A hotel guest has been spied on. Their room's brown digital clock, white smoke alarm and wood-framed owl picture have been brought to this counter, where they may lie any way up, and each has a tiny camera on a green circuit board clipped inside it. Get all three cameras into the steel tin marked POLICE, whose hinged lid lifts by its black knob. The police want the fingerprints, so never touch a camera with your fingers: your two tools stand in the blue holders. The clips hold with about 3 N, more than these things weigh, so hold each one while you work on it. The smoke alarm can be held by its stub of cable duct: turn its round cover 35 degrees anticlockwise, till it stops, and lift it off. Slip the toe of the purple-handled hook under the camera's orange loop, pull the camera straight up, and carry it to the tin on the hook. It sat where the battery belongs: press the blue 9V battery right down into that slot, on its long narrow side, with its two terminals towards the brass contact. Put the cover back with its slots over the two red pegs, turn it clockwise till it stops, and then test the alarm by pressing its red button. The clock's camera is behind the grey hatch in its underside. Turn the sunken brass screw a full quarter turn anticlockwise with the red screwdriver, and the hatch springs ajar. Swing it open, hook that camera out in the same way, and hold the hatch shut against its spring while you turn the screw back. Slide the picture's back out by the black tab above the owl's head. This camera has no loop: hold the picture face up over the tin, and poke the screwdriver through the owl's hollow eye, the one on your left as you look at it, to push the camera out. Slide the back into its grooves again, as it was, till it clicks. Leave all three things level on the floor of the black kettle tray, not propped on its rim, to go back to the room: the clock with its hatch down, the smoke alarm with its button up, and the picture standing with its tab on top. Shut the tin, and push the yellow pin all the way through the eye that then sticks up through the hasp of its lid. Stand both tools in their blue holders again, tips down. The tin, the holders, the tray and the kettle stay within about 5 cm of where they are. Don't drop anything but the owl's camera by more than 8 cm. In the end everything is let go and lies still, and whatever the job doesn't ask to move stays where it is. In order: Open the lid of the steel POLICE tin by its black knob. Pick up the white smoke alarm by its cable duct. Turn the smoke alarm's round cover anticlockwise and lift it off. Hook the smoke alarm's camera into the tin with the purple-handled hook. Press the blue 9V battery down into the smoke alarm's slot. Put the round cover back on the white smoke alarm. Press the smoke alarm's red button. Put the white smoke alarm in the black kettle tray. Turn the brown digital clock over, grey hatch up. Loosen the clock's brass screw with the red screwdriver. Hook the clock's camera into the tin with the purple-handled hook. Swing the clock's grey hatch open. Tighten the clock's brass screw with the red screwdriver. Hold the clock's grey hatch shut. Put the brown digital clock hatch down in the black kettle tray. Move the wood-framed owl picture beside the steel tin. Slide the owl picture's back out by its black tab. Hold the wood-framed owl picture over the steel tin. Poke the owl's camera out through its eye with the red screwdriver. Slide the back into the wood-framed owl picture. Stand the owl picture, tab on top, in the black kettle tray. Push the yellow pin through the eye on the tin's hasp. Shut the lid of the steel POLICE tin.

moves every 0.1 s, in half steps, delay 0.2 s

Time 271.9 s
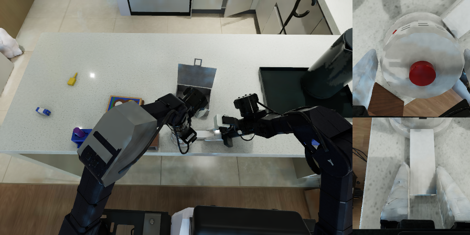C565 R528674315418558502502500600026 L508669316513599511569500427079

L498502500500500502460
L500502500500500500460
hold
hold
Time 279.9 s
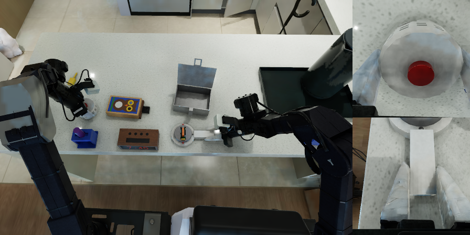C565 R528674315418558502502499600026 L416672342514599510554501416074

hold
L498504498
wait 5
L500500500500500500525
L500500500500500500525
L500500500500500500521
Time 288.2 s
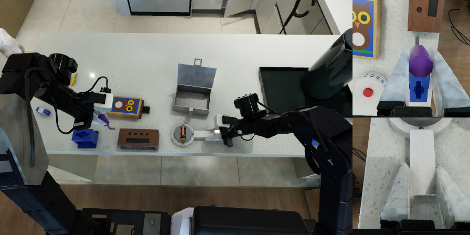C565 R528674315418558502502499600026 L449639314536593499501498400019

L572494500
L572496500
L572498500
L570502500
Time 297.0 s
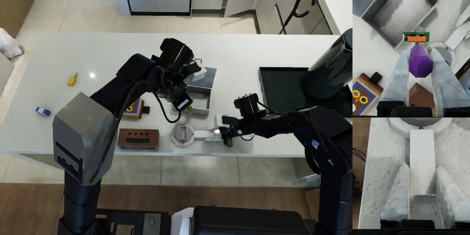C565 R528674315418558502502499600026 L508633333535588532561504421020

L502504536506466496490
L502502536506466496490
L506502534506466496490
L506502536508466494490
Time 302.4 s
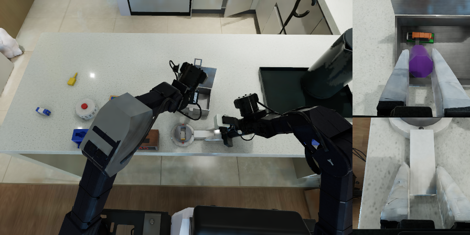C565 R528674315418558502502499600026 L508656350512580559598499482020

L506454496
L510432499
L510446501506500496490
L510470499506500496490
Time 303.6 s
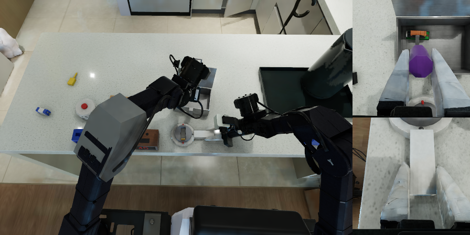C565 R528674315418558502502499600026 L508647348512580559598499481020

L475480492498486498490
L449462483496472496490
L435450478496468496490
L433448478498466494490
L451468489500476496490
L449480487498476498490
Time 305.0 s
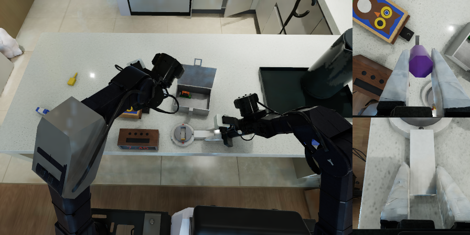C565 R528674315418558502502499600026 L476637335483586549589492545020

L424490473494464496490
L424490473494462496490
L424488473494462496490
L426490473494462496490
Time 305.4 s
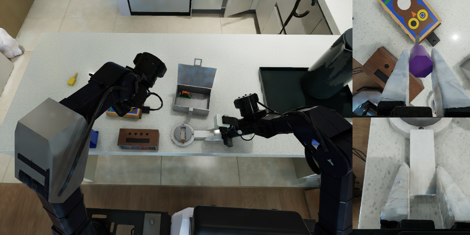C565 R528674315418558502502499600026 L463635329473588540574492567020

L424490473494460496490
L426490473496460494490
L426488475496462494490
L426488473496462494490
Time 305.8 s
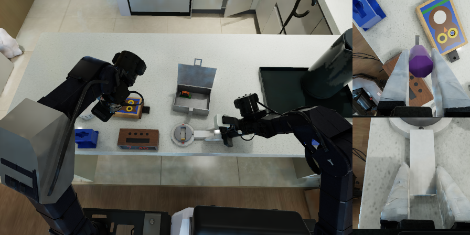C565 R528674315418558502502499600026 L449634324466590528553494584020

L426490473496460494490
L426498473496460494490
L428506474496462496490
L453506481496476498490
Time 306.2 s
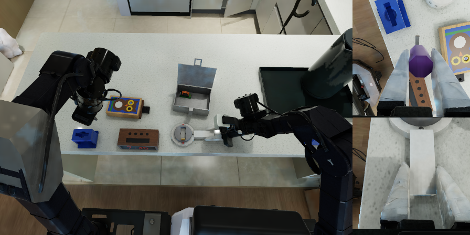C565 R528674315418558502502499600026 L435633318463592515530496595020

L463514482496480496490
L465520484498478496490
L461522484498478498490
L467518486498484498490
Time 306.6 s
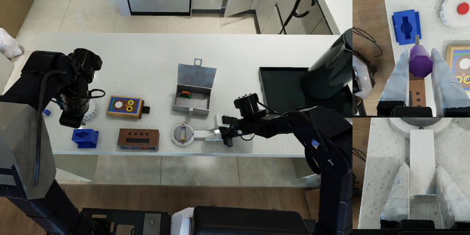C565 R528674315418558502502499600026 L425635315463593506510498599020

L479510491498490498490
L490510495500494498490
L496514496
L494518496
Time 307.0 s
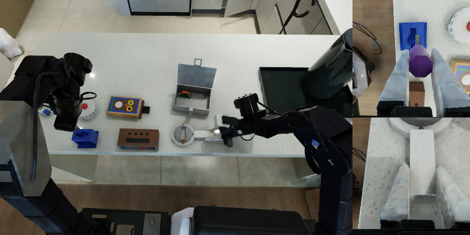C565 R528674315418558502502499600026 L422638313463593503504499600020

L494516496
L494514496500496498490
L494514496
L494512498
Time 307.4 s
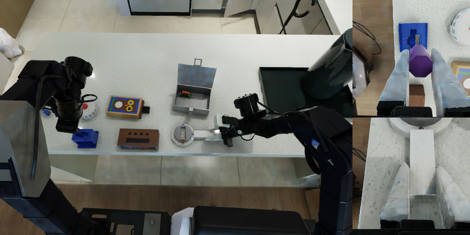C565 R528674315418558502502499600026 L421641313464593502503499600020

L496506498
hold
hold
hold
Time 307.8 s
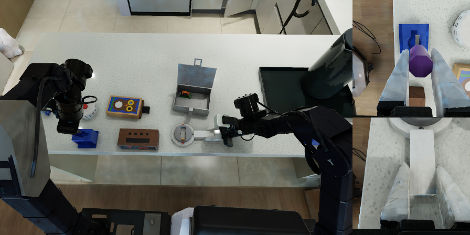C565 R528674315418558502502499600026 L421642313464593502502499600020

hold
hold
hold
hold
L500504496
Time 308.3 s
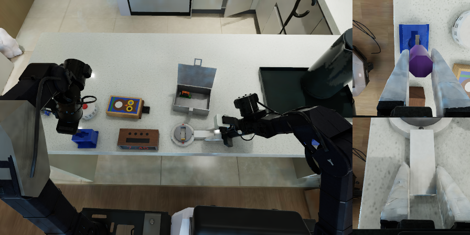C565 R528674315418558502502499600026 L420643313464593502501499600020

L500510494498498500490
L500506494
hold
hold
hold
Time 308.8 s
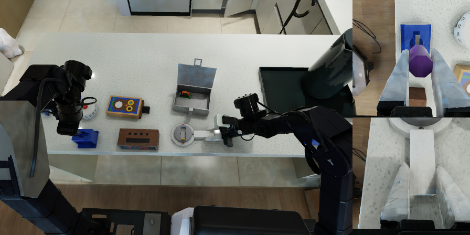C565 R528674315418558502502499600026 L420643312464593501501499600020

L500516500
L500530498
L500540496
L500540496
L500536498
L500528498
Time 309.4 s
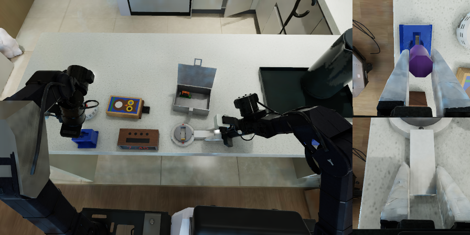C565 R528674315418558502502499600026 L420649312464593502501498600020

L502522498
L502518498
L502518500
L502516500
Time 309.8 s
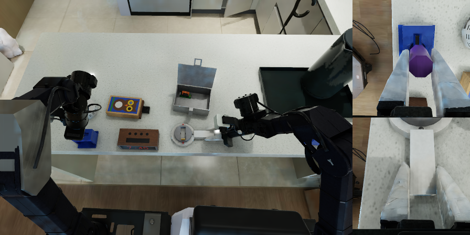C565 R528674315418558502502499600026 L420654312464593501500499600020

L502516500
L502516498
L502514498
L502508498
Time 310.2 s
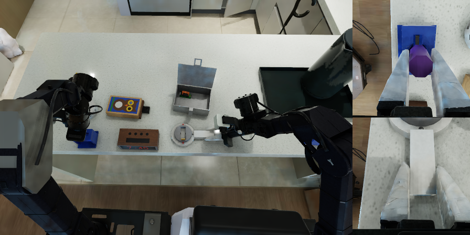C565 R528674315418558502502499600026 L420656312464593501500499600020

L502504500
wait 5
L500500500500502500523
L500500500500502500523
L500500500500500500519
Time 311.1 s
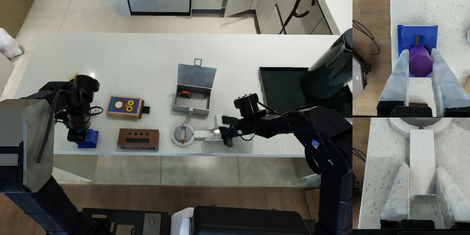C565 R528674315418558502502499600026 L420657312464593501500499600021

hold
hold
hold
hold
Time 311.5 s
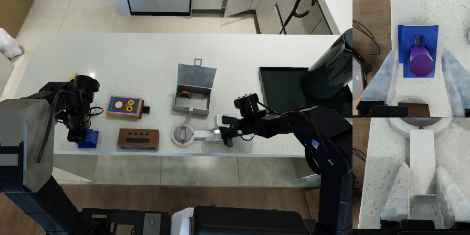C565 R528674315418558502502499600026 L420658312464593501500499600042

L500468500
L498440500
L498428506
L498434506
L489462511502502502500
L477482517502504504500
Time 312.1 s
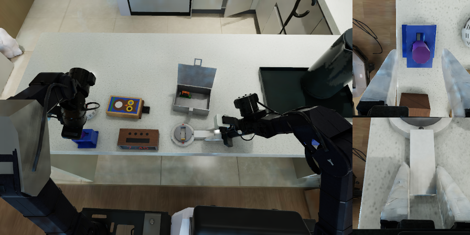C565 R528674315418558502502499600026 L420648311464593500501501600042

L456506527502506506500
L442522536502506508500
L455520523500502506500
L455522521498504508500
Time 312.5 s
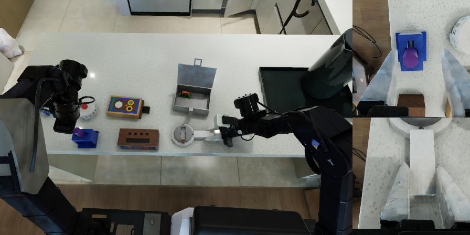C565 R528674315418558502502499600026 L414646317462592505507498600042

L448526529501508510500
L440530534501506510500
L438532532498504508500
L436530534501506510500
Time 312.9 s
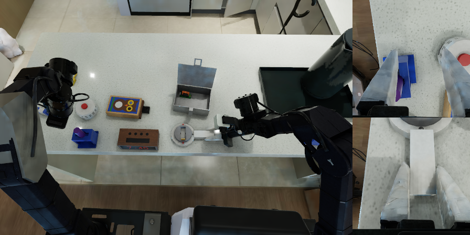C565 R528674315418558502502499600026 L406649322457590507512498599042

L438528534503506510500
L440528532503506510500
L440528532501506510500
L442528530500504508500
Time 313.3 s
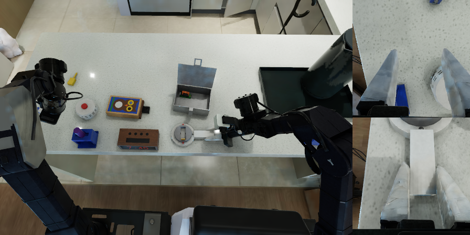C565 R528674315418558502502499600026 L394655330451587511519498598042

L461518520500502506500
L467514516500502506500
L469512518500504506500
L469512516
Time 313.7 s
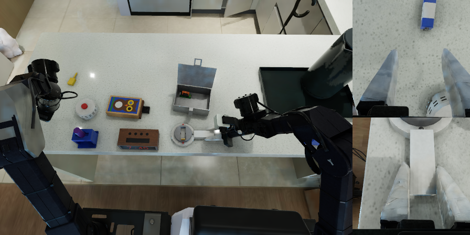C565 R528674315418558502502499600026 L386659334448585512522500598042

L473512512500502504500
L479508509
L482506507
L482506507500500502500
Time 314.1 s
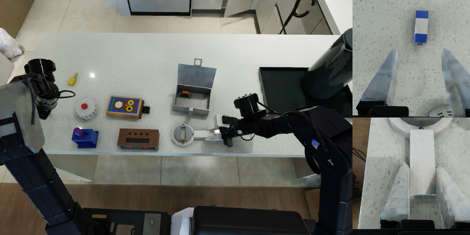C565 R528674315418558502502499600026 L382661337446583514525500597042

L483506509502502504500
L482506507
L484506505
L490506501
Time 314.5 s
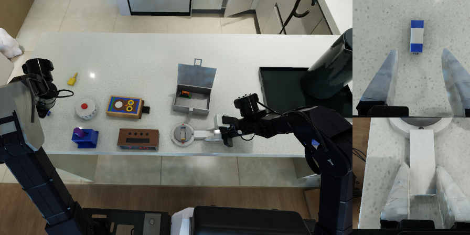C565 R528674315418558502502499600026 L379662339445582516526499596042

L494504500
L496500500
hold
hold
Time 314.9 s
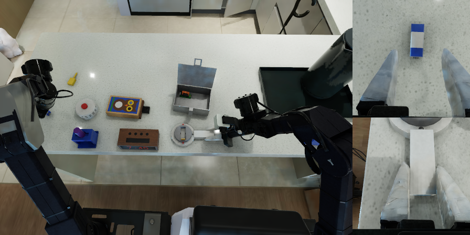C565 R528674315418558502502499600026 L378663339445582516526499597042

L496500498
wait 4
L492514500500504500500
L484524501
L486526497
L490526497498502498500
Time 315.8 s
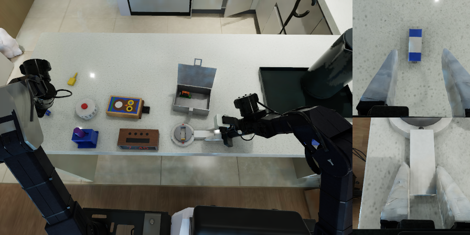C565 R528674315418558502502499600026 L376663340444581517527499596042

L492520500
L490520499
L494514500
L494514500
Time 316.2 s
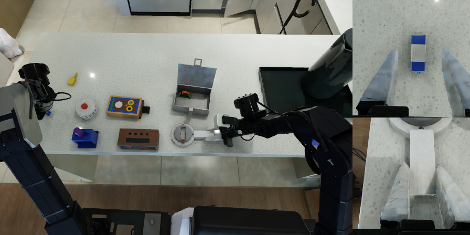C565 R528674315418558502502499600026 L374668340444581517528499596042

L494514502
L492514500
L492516500
L494510500
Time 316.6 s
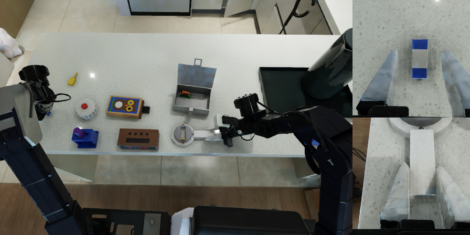C565 R528674315418558502502499600026 L373670340444581517528499596042

L498506500500500500460
L500502502500500500460
L502502500500500500473
L502502500498500500485
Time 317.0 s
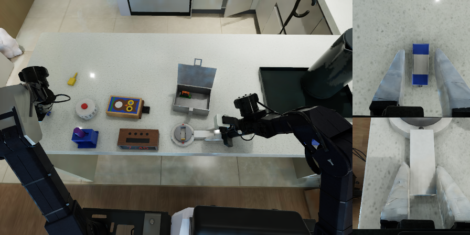C565 R528674315418558502502499600026 L371671340444581517528499596016

L502502500498500500485
L502504500498500500485
L502504498
L502504498
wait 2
L504472500500502500490
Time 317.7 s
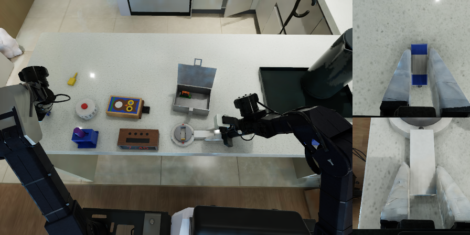C565 R528674315418558502502499600026 L371671340444581517528499596016

L508444502
L540424498502512500490
L568412502508520502490
L586430495506524502490
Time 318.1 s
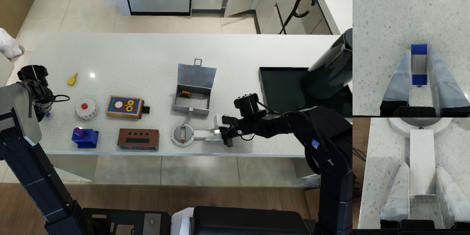C565 R528674315418558502502499600026 L373668339445583514529503596016

L582454491504522502490
L573468489504520500490
L576476491504522500490
L578476491504522502490
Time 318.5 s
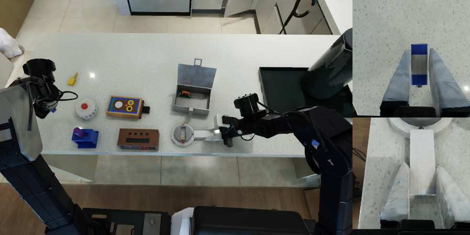C565 R528674315418558502502499600026 L389657337448582524543501590016

L580480491504522500490
L580484491504522500490
L577484489504522502490
L577486489504522502490
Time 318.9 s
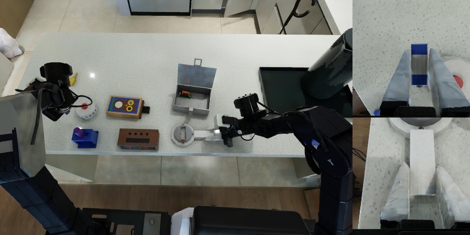C565 R528674315418558502502499600026 L401655335452582531554501584016

L578484491504522500490
L580484491504522500490
L577484489504522500490
L577486489504522500490
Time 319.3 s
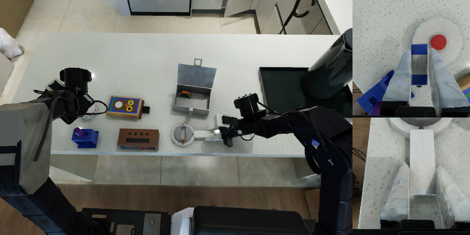C565 R528674315418558502502499600026 L416655333457582537566500575016

L577486489504522500490
L577486489504522500490
L577486489504520500490
L579486489504520500490
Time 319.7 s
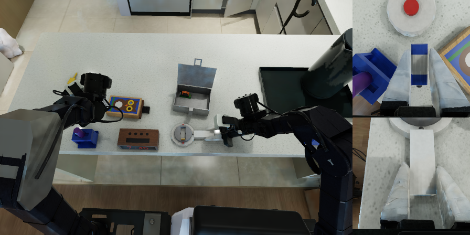C565 R528674315418558502502499600026 L432654330464582544577500564016

L579486487504522500490
L579486487504522500490
L577486487504522500490
L577488489502522500490
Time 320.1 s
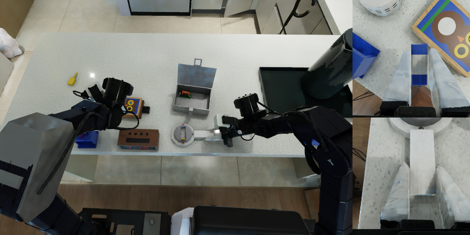C565 R528674315418558502502499600026 L445653328469582548584500554016

L577488489502522500490
L579486489504522498490
L579488489504522498490
L579488489504522498490
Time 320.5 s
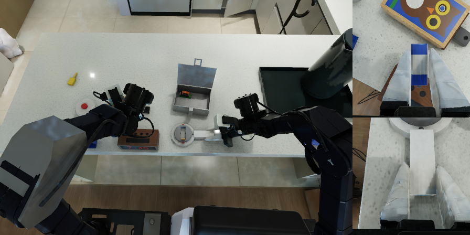C565 R528674315418558502502499600026 L459652326476582552591500542016

L579488489504520498490
L579490489502520500490
L579490489502522500490
L581492489504522498490
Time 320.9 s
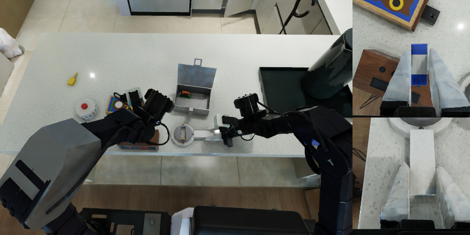C565 R528674315418558502502499600026 L474651323483582555596500529016

L579492489504522498490
L577500489502522498490
L577508489502520498490
L575512487502520498490
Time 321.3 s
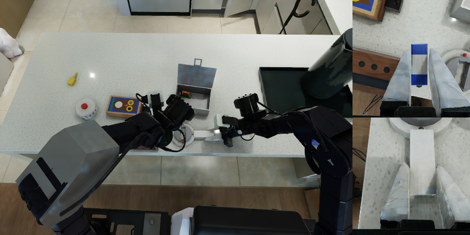C565 R528674315418558502502499600026 L488651321491582557599500515016

L567514490502518498490
L556512491502514498490
L544510493502510498490
L538506496502510498490
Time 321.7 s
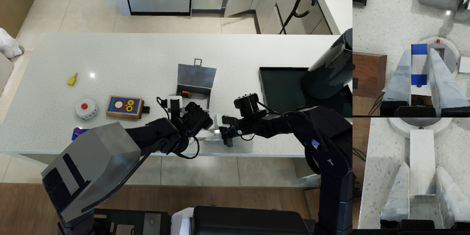C565 R528674315418558502502499600026 L501655319498582557600501503016

L526500498502506498490
L514502499
L508506500
L508508500504502496490
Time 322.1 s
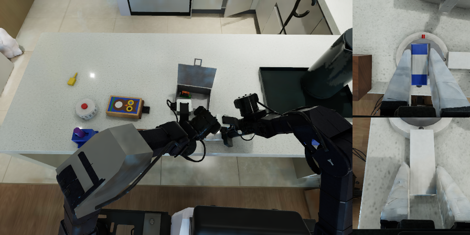C565 R528674315418558502502499600026 L506658318500582557600501499016

L506512498
L504512498
L506510498
L506506500
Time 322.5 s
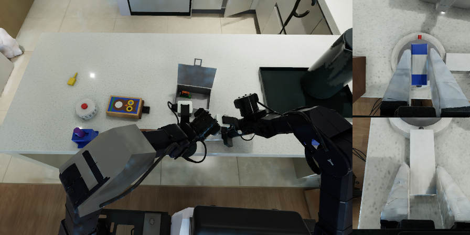C565 R528674315418558502502499600026 L507660318501581558600499498016

L504500500
L502496500
L502492500
L504492500
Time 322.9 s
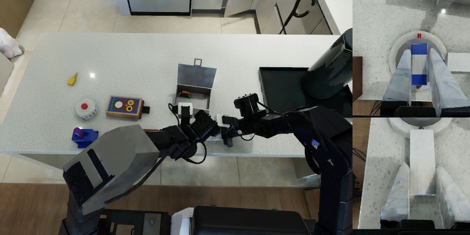C565 R528674315418558502502499600026 L507662318501581558600500498016

L504492500
L504492500
L502494500
L502494500
L500496500
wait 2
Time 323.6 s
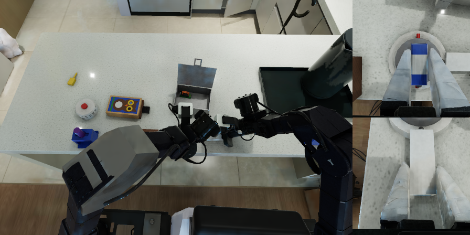C565 R528674315418558502502499600026 L508662318502581559600499498016

hold
L500504502
L500510504500502500490
L498512504
L496510502
L496508502
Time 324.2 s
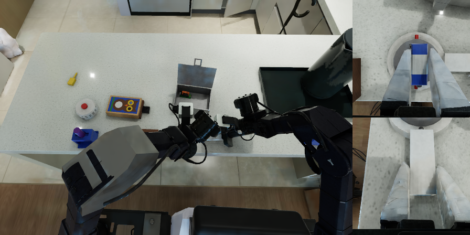C565 R528674315418558502502499600026 L508662318503580559600499497016

L496506502
L496506502
L496506502
L496506502
L498504502
hold
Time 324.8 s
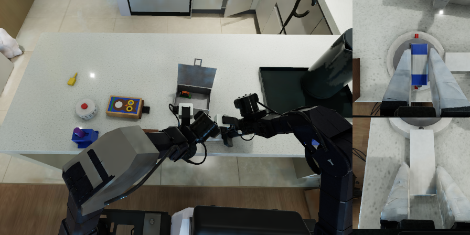C565 R528674315418558502502499600026 L508662318503581559600499496016

hold
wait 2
L500506500
L500512500
L500512500
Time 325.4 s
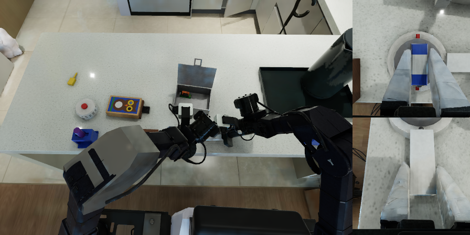C565 R528674315418558502502499600026 L508663318503581559600499497016

L498514498
L500514500
L500512500
L500508500
